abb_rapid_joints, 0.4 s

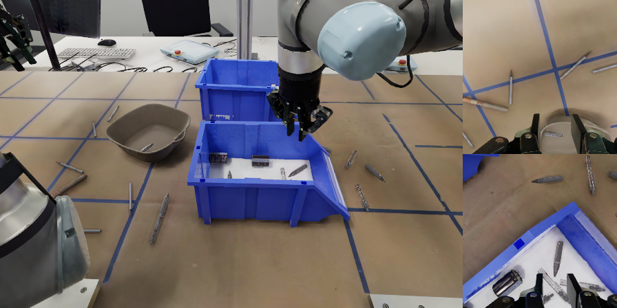R joints 111 -91 122 -128 -100 60, 399 -131 157, 16 -13 -98, -63 -77 0, 27. L joints -55 -100 -92 -86 79 -39, 530 522 254, 0 -23 -97, 97 -26 6, 34. Camera -68 -18 508, 74 5 -67, 5 -100 -2
T_ROB_R: MoveAbsJ [110.9,-90.6,122.4,-128.2,-100.4,59.7], vmax, fine, tool0;
T_ROB_R: g_MoveTo 27.0;
T_ROB_L: MoveAbsJ [-55.2,-99.6,-91.7,-85.9,79.4,-39.4], vmax, fine, tool0;
T_ROB_L: g_MoveTo 33.8;

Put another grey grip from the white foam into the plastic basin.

T_ROB_R: MoveAbsJ [109.9,-92.0,124.9,-130.2,-100.7,58.9], vmax, fine, tool0;
T_ROB_R: g_MoveTo 27.3;
T_ROB_L: g_MoveTo 33.5;
